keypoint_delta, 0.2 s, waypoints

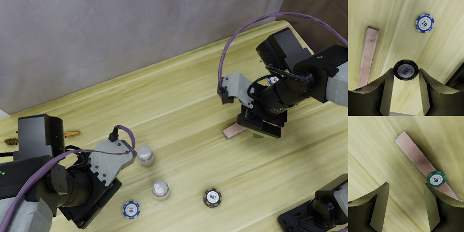R 195 624 281, -36 93 5, 18 1 98, 55. L -163 591 95, 25 95 19, 70 -4 -71, 39. Camera 702, 0 90 43, 100 0 0

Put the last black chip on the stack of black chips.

R531507541479489506471488498 L557493502488500524503496502
